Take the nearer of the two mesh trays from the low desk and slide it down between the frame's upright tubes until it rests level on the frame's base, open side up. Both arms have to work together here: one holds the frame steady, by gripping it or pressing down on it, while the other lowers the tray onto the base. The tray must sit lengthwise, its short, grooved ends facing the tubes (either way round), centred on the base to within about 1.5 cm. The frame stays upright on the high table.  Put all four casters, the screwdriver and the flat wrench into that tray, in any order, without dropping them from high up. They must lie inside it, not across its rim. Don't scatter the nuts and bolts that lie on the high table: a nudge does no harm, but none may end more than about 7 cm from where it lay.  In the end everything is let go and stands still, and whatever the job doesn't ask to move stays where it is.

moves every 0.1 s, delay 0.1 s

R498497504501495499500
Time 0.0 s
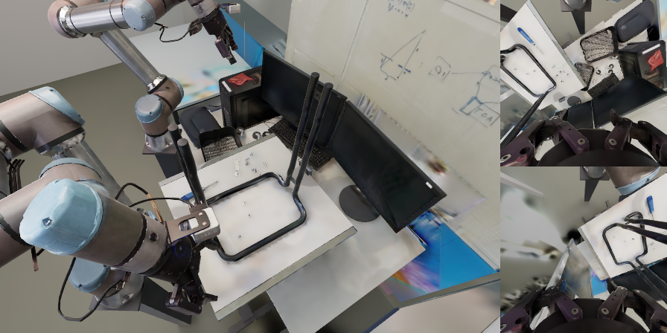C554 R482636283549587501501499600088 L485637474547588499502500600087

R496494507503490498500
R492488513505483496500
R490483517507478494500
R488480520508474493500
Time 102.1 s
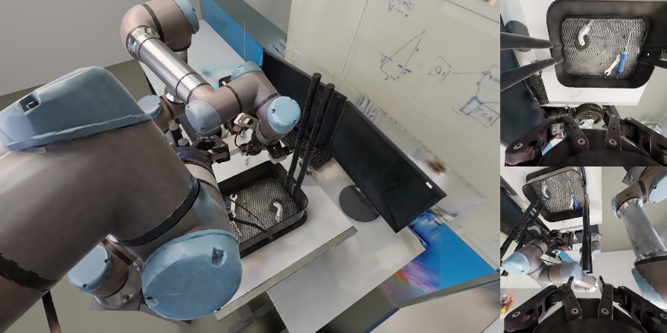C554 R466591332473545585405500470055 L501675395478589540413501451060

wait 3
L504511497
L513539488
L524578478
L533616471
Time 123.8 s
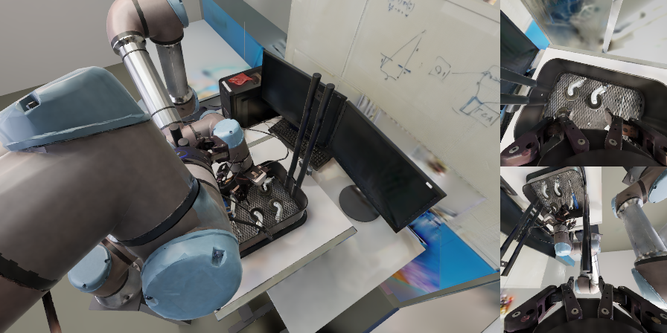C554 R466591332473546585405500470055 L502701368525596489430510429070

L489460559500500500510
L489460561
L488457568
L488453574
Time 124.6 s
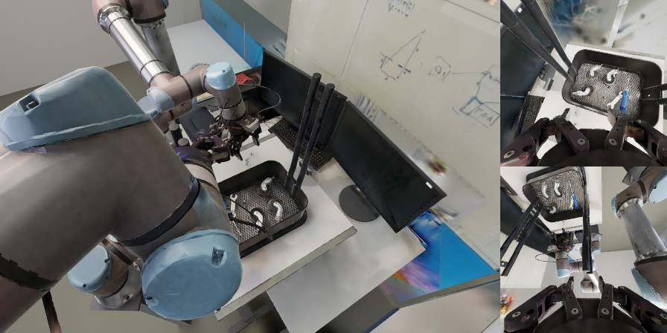C554 R466591332473546585405500470055 L497680400525596489431510429080

L488457568
L487454573
L487451575
L488455568
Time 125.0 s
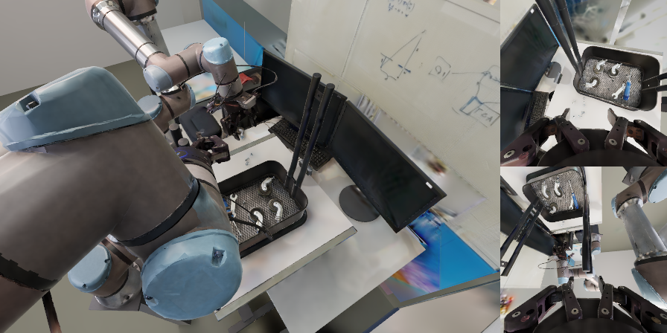C554 R466591332473546585405500470055 L494670416525596489431510429080

L489460561
L493471543
L495481528
L498489515
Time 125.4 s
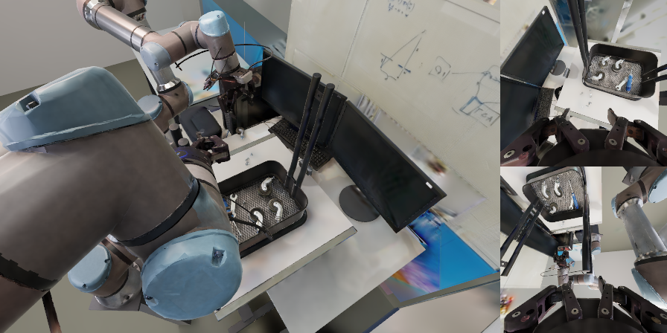C554 R466591332473546585405500470055 L491661430525596489431510429080

L499495507
L500497503
hold
hold
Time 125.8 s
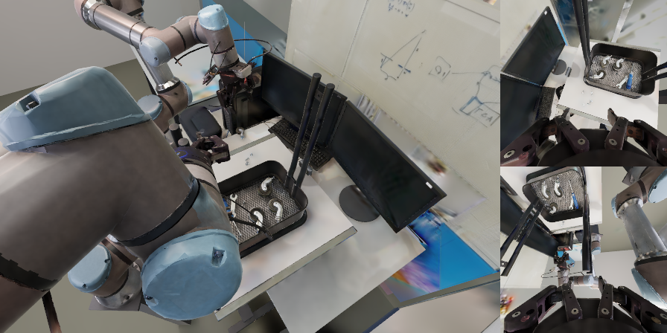C554 R466591332473546585405500470055 L491660432525596489431510429080

hold
L503502500
L512508503502500500500
L526518508504501499500
L543531515507502499500
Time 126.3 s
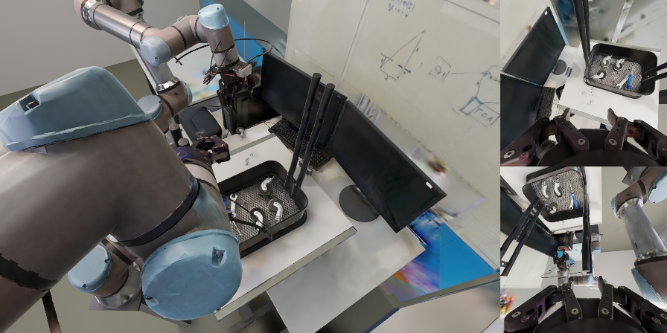C554 R466591332473546585405500470055 L493661432525596489430510429080

L559546526510503499500
L573563539513504500500
L583580555515504501500
L567567548512503501500
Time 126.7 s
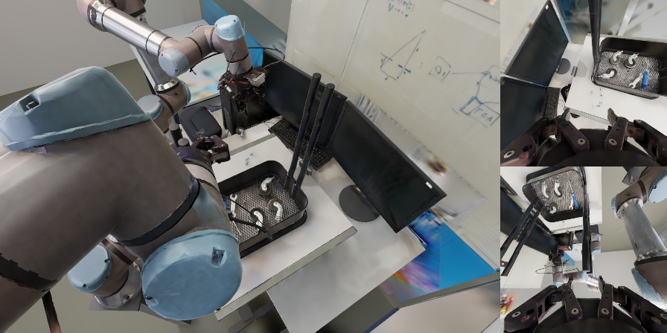C554 R466591332473546585405500470055 L507672439526597497429517432080

L569580562514504502500
L568594579515505503500
L553578567513504503500
L553597587515505505500
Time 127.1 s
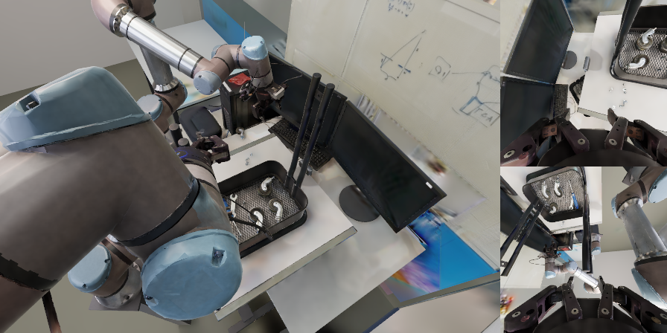C554 R466591332473546585405500470055 L524692454524597507426523437080

L536574567511504504500
L534595589513505506500
L523574569510504505500
L518598594512505508500
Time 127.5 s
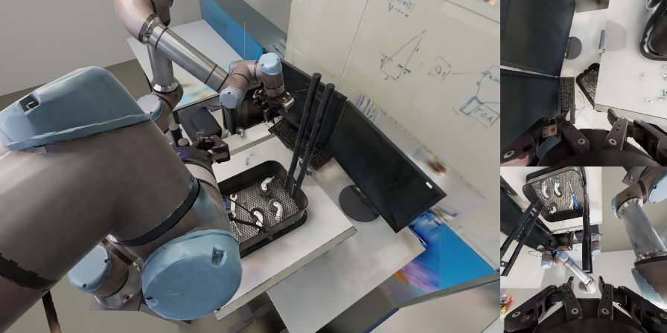C554 R466591332473546585405500470055 L534711473521596517423527442080

L510577574509504506500
L501601598511505509500
L498579576508503507500
L485603599510504511500
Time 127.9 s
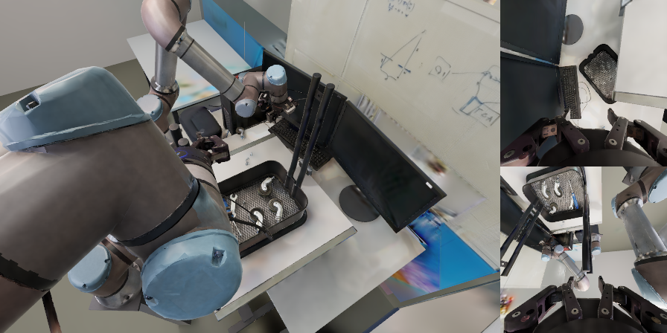C554 R466591332473546585405500470055 L537732493516596524419527447080

L484580577508503509500
L469602597509505512500
L473578574507504509500
L455598591508505512500
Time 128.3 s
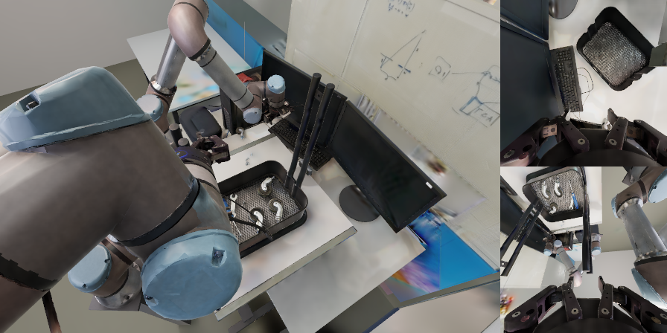C554 R466591332473546585405500470055 L532754514509595530415523452080

L462575569506504509500
L443592582506504512500
L453571562504503509500
L434586572505504512500
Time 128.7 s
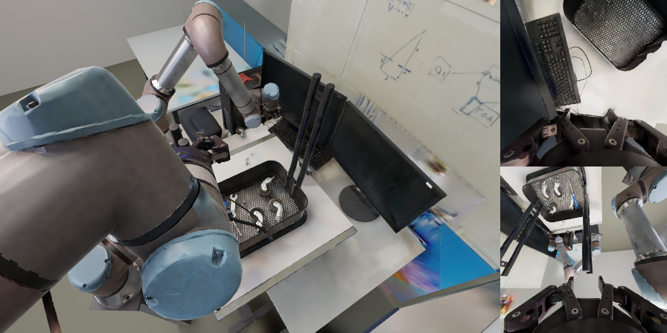C554 R466591332473546585405500470055 L522774533502594535412518456080

L418594575505504514500
L431577560504504512500
L420580559503504513500
L416576553502504513500
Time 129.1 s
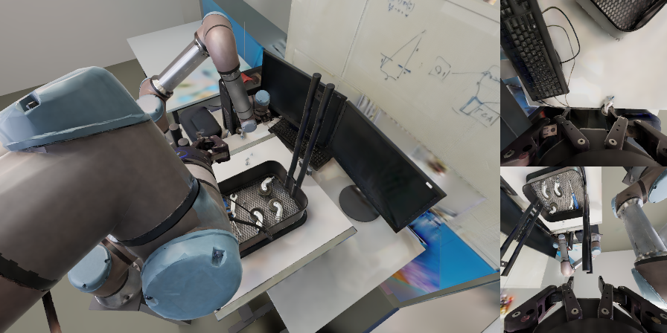C554 R466591332473546585405500470055 L506793549494592538409511459080

L414573548502504512500
L421564539502503511500
L437549528501502508500
L457532517501501506500
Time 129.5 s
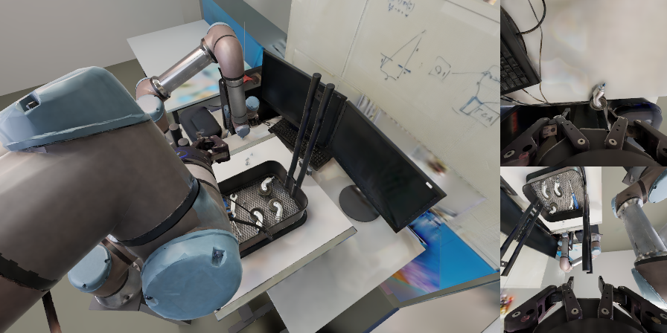C554 R466591332473546585405500470055 L487810560486591540407503462080

L474519509500501504500
L485510504
L492505502
L496503501
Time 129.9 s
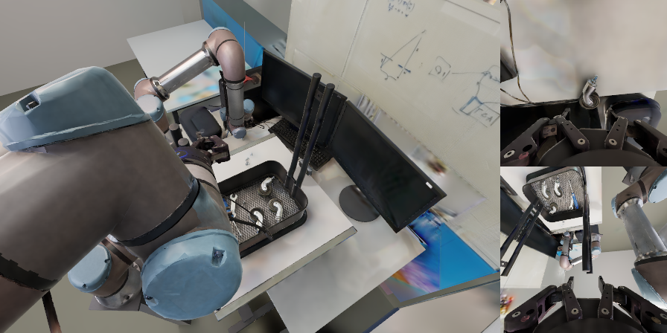C554 R466591332473546585405500470055 L481814562484590540407500463080

L497502500
hold
hold
hold
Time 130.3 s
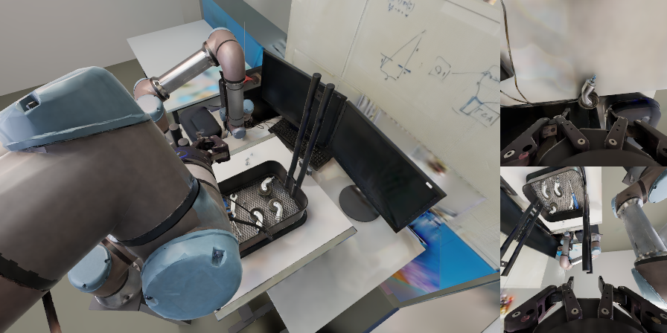C554 R466591332473546585405500470055 L480815562484590540407499463080

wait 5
L500514502500498499500
L497542505500496500500
L495557506500494500500
L495551506500495500500
L496537504500496500500
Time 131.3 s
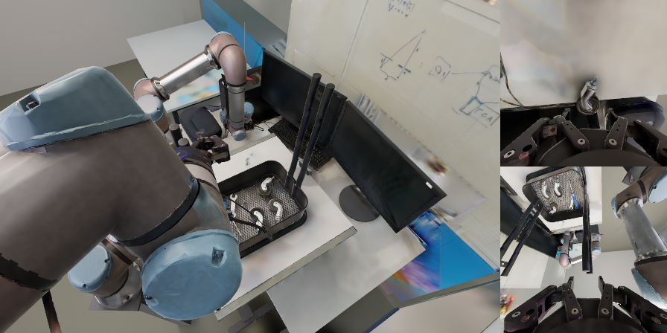C554 R466591332473546585405500470055 L479824563482590540408500460080

L497522503
L498511502
L499505501
L499503501
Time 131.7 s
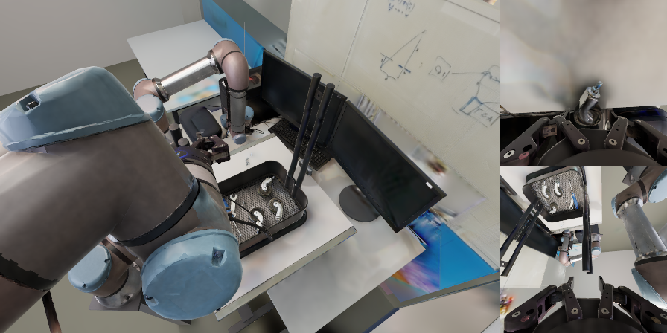C554 R466591332473546585405500470055 L478829564482590539409500458080

hold
hold
hold
hold
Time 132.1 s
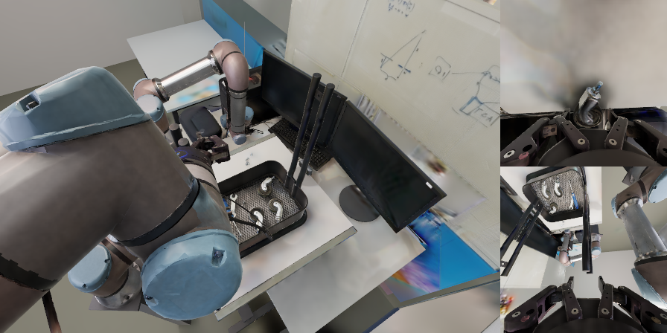C554 R466591332473546585405500470055 L478829564481590539409500458080

hold
L501499500500500500460
L501499500500500500460
L501499500500500500460
hold
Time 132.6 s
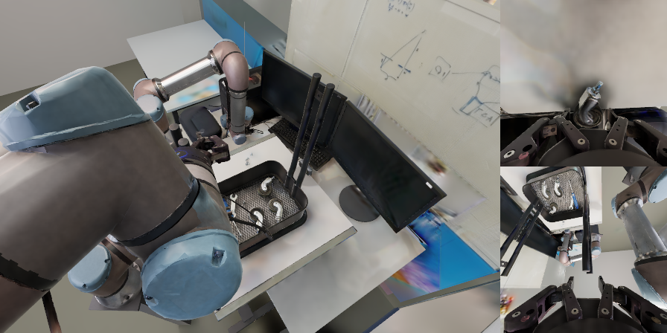C554 R466591332473546585405500470055 L478829564481590539409500458066

L501499500500500500460
L501499500500500500460
L502484497500500500460
L503470493500500500460
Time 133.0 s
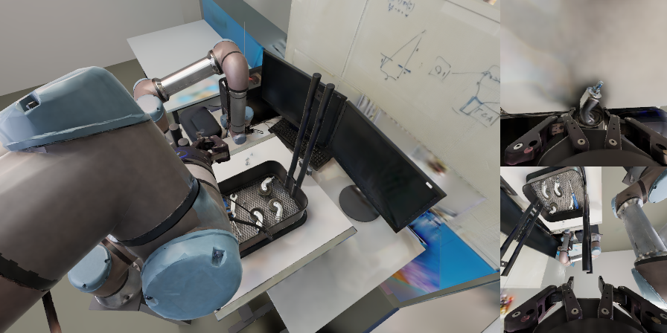C554 R466591332473546585405500470055 L478829564481590539409500458061

L502452481
L501438471500498500490
L498432457500496500490
L496430446500495500490
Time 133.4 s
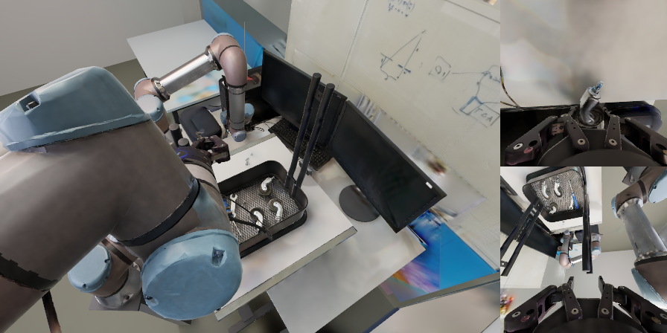C554 R466591332473546585405500470055 L479817559481590539410500457061

L493430439500494500490
L494447451500495500490
L493448449500495500490
L492447447500494500490
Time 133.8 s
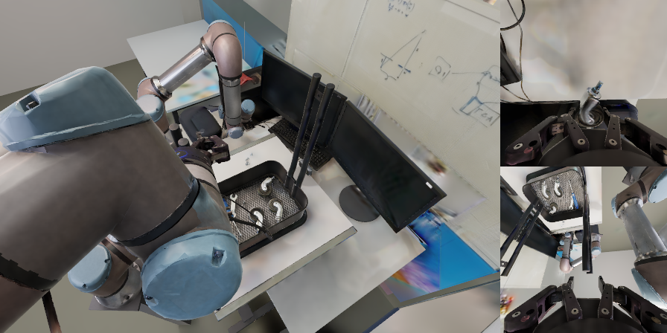C554 R466591332473546585405500470055 L478801546479590538412500453061

L492442441500494500490
L491438436500493500490
L491435434500493500490
L492450449500494500490
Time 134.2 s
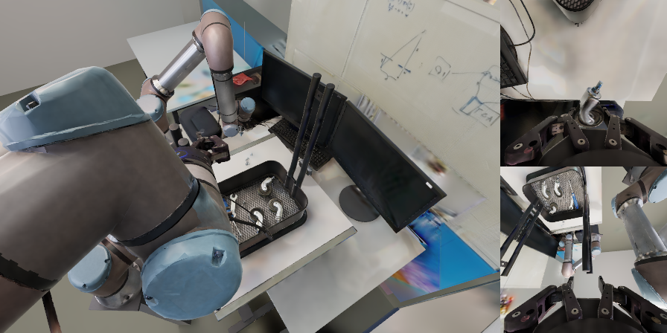C554 R466591332473546585405500470055 L477787532477590537414500448061

L492449448500494500490
L492448447500494500490
L491443441500494500490
L491438437500493500490
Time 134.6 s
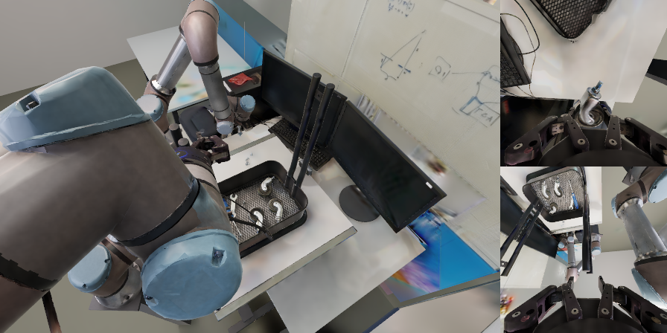C554 R466591332473546585405500470055 L475774519476590536417500444061

L490435434500493500490
L492450449500494500490
L492449448500494500490
L492448447500494500490
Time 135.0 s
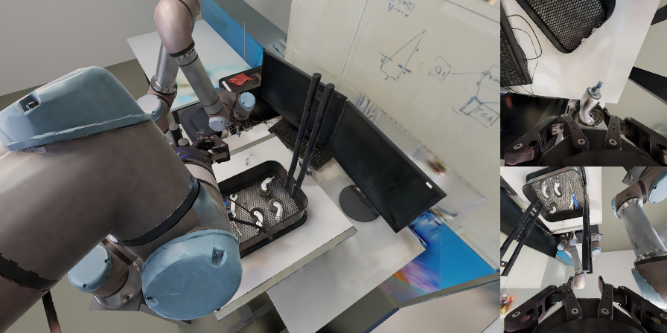C554 R466591332473546585405500470055 L474760505474590534420500440061

L492442441500494500490
L492438436500493500490
L493435433500493500490
L495450448500494500490
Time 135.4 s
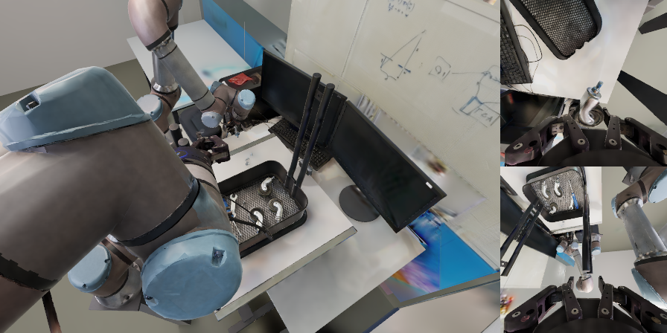C554 R466591332473546585405500470055 L472746490472590533424500435061

L497450447500494500490
L499449445500494500490
L502444439500494500490
L504440433500493500490
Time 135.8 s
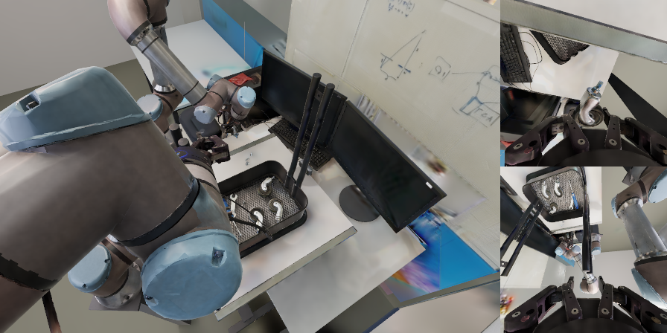C554 R466591332473546585405500470055 L471734477470590531427500432061

L503453447500495500490
L505453445500494500490
L507452443500494500490
L510448436500494500490
